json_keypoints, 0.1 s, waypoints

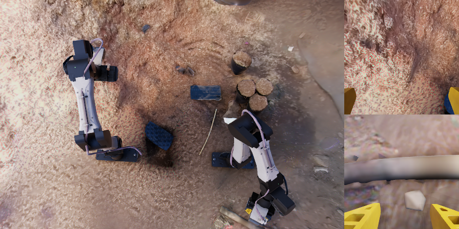R -238 -370 46, -55 12 -83, 42 89 -16, 49. L 274 325 308, 46 -2 -89, -1 -100 1, 94. Camera -260 -5 1227, 37 2 -93, 6 -100 0
{"right": {"points": [-171.8, -383.6, 144.9, -252.4, -400.3, 51.0, -223.2, -338.9, 40.3]}, "left": {"points": [219.0, 326.6, 414.6, 273.4, 267.8, 308.6, 274.7, 381.8, 307.4]}}

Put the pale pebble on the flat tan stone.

{"right": {"points": [-166.0, -379.9, 133.1, -241.6, -394.8, 35.1, -213.6, -333.5, 27.6]}, "left": {"points": [218.9, 326.6, 414.8, 273.5, 267.8, 308.9, 274.9, 381.8, 307.6]}}
